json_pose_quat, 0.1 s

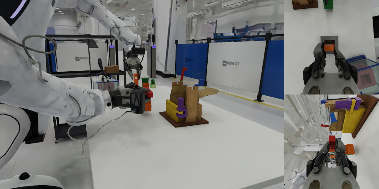R 400 -142 110, 98 19 3, 2 5 -100, 18. L 456 155 123, -15 -63 -76, -98 17 5, 23. Camera 161 -746 267, 33 91 -24, 94 -34 0
{"right": {"position": [0.400, -0.142, 0.110], "rotation": [0.565, -0.526, 0.454, -0.444], "gripper": 0.018}, "left": {"position": [0.456, 0.155, 0.123], "rotation": [0.280, 0.611, -0.712, 0.205], "gripper": 0.023}}

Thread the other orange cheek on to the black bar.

{"right": {"gripper": 0.000}, "left": {"position": [0.454, 0.150, 0.138], "rotation": [0.259, 0.612, -0.724, 0.185], "gripper": 0.000}}
